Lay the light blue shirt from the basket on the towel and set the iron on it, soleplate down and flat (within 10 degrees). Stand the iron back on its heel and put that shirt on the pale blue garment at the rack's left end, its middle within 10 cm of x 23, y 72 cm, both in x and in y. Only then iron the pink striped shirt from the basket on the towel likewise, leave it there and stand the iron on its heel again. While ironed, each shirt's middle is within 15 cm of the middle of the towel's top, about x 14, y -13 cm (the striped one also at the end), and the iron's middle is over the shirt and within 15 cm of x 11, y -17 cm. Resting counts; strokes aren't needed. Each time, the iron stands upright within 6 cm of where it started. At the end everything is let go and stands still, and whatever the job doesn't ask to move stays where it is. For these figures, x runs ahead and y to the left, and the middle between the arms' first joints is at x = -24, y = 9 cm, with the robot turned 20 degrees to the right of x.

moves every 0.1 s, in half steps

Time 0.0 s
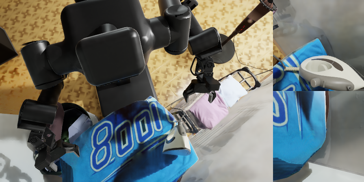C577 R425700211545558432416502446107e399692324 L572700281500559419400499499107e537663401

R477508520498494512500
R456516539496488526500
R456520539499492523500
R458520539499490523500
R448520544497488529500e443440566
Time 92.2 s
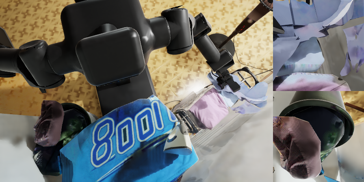C577 R350771309506558419503418442103e358660323 L654776323554579471421536450040e564680374

L492510504
L494510505
L494508505
L494508505
L494506505
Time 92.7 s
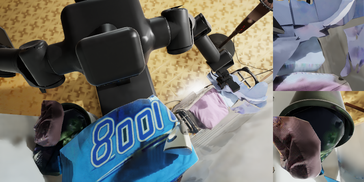C577 R350771309506558419503418442103e358660323 L654776323554579471421536450040e564681374

L495506503
L497504503
hold
hold
hold
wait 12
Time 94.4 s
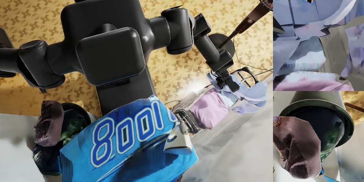C577 R350771309506558419503418442103e359661323 L653777324554579471421535450040e564681374

R504510495496502501500 L500500500500498500540
R508518488491506501500 L500500500500498500540
R514522481490508499500 L501498496498500499540
R512522476490508499500 L504494495499500497520
R509522478489506501500 L503496497501500498507
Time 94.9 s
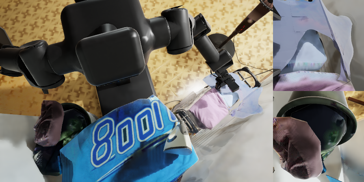C577 R352776307501553415501415447103e364667326 L653777324554580472421535450085e564681374

R511524478489506501500 L503498497
R510518482492504499500e528524517
R509516480492504499500e527522515
R500514481493508502500
R507518477491506501500
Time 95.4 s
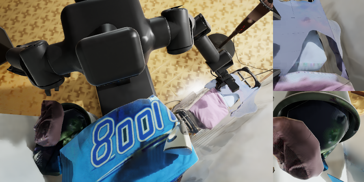C577 R354781304498547412499412453103e371674329 L653777324554579472421536450085e564681373

R510520474492506499500
R510518476494506500500
R507514473494504500500
R503510470e517516493
R503508465
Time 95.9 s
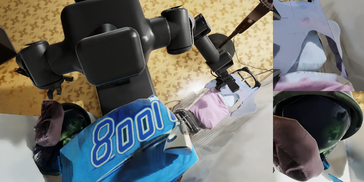C577 R356784298495543410498410457103e378680328 L653777324554579472421536450085e564681374

R498504472
R499504477 L497488503
R498502479 L494476505
R497502478 L494470506
R497502478 L491472508
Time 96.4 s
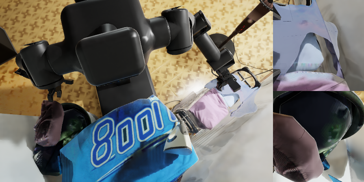C577 R356785294495543410497410457103e377680326 L652772323554579472421536450085e563679377

R497502476 L491474510
R499502477 L491474510
R499500483 L493484508
R499500483 L492484506499498502510
R497502482 L490478505499498502510
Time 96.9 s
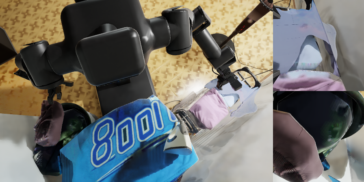C577 R356786290495543410497410457103e377680325 L651767324554579472421536450091e562677381

R496502480e504504499 L492472506500500500507
R498502479 L491472508
R495500484 L491472508
R499500485 L490472505
R497500482 L490474505
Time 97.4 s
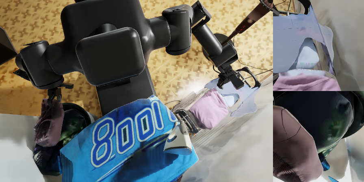C577 R356787286495543410497410457103e377681324 L649759324554579472421536450095e560674385

R496500486498500499460 L490474505500498500506
R496500492497500501460 L492472506500498500506
R501500496499500502460 L491472503
R506506495503500499460 L492472506
R506504494501500498460 L490472505
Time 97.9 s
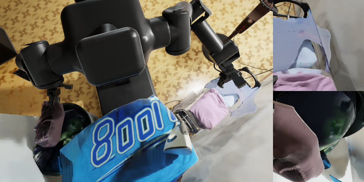C577 R355786286494542410498409458065e377680324 L647752324554579472421536450100e559672388

R504504493501500498460 L490472505
R504504493501500498460 L491472503
R504504493500500500460 L494480505
R503456490 L486450506500500500506
R502410486498504499490 L475416507499500502506
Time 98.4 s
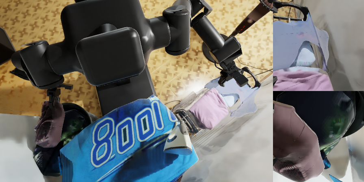C577 R355782285493542410498409458064e372676325 L644742325554580472421535450103e557669391

R496408486e414396521 L484438503498500499505
R493440496501504498490e454434513 L496480505
R490464497498506499490 L496502507
R492470491497504501490 L499500504
R491470489497504501490 L499500504
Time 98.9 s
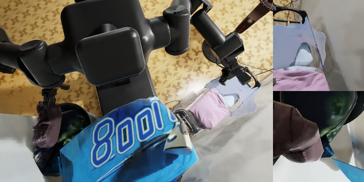C577 R354770282490541409495409460064e360661328 L643737325554579471421536450106e556667394

R491470489497504501490 L499500504
R490470491497504501490
R493470489497504501490
R494480492
R494480492497504501490
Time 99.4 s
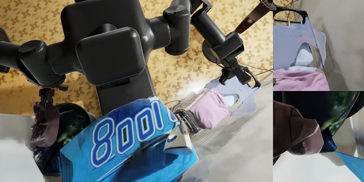C577 R353764280486539409494408461064e357655327 L643737325554579471421536450106e556667394

R492474491
R494470487497504501490
R493470489497504501490e492476506
R494470487496504499490e493478508
R490472491496506501490
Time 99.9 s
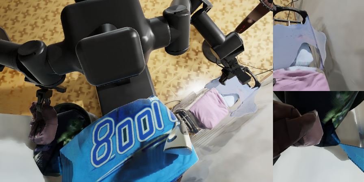C577 R351757278482537409493407464064e354650327 L643737325554579471421535450106e555667394

R492472491497506501490
R493472489
R496480492497502501490
R496482492
R497480491498504499490
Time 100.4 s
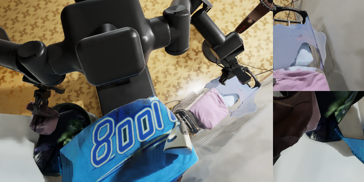C577 R350752276478536409492407465064e353646327 L643737325554579471421535450106e555667394

R495478490
R495478490497502501490e499484510
R494482492497504501490e501486515
R495482496
R497486495
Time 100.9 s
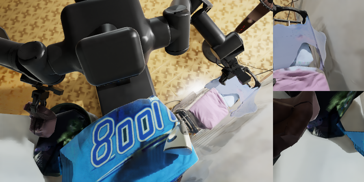C577 R349747275476535409491406466064e352642328 L643737325554579471421535450106e555667394

R495486494497502501490
R496486492
R498488493
R498488493
R497488495497502501490e503492511
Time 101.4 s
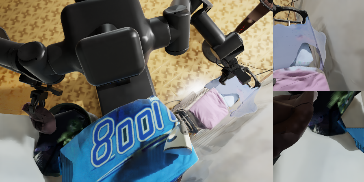C577 R349745274475534409491406467064e351640327 L643737325554579471421535450106e555667394

R497488495e503494516
R497490497
R495488494
R497488495500502500490
R498488493
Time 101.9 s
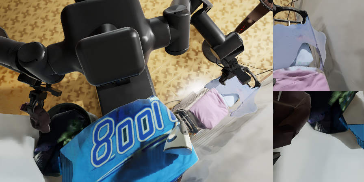C577 R348742273473534410490406468064e351638329 L643737325554579471421535450106e555667394

R498490493497502501490
R497492495e501496509
R499494496
R499496497
hold
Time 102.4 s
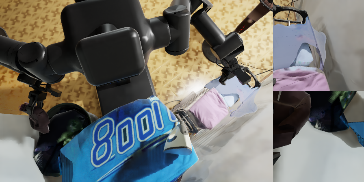C577 R348741272472533410491405469063e351637330 L643737325554579471421535450106e555667394

hold
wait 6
R506492494506512489490
R511484487514522477490
R516476482515524473460
R514474483514524475460
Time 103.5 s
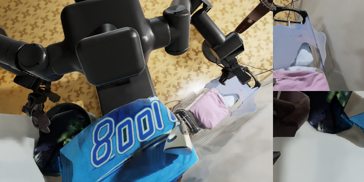C577 R350738270464545418471412463061e350630329 L643737325554579471421535450106e555667394

R513476485514524475460
R511476485512524475490
R511474485512524476490
R511474485514526477490
R514474483514526475490e513474531
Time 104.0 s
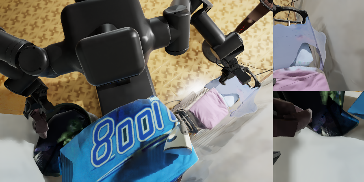C577 R353733267459565436443427462061e351621332 L643737325554579471421535450106e555667394

R513472479512524475490e514480534
R511472478510526476490
R511472478510526476490
R514474475510524476490
R513472473510524476490
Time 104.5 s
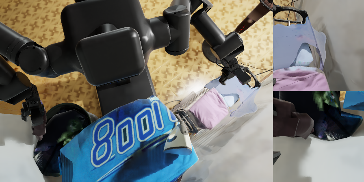C577 R356728265463582456420448471061e353618338 L643737325554579471421535450106e555667394

R514472471510524476490
R512470470510524476490
R514472469510526476490
R510472470509526478490e492532485
R510472468510524476490e490528478
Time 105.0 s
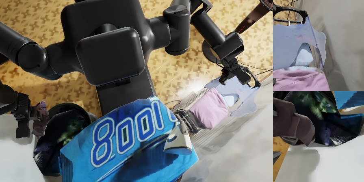C577 R361722262476594475405472487061e352622335 L643737325554579471421535450106e555667394

R510472468510524476490
R508474469509524478490
R511476472512526476490
R517474474512526475490
R521474473512524476490
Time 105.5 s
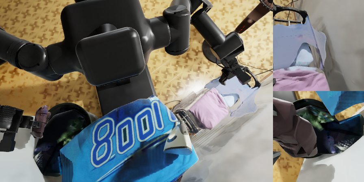C577 R366716256494599491400495509061e349623326 L643737325554579471421535450106e555667394

R536472474511522478490
R551470472511520478490
R543476478507514483490
R544482480504506493490
R559480481501504496490
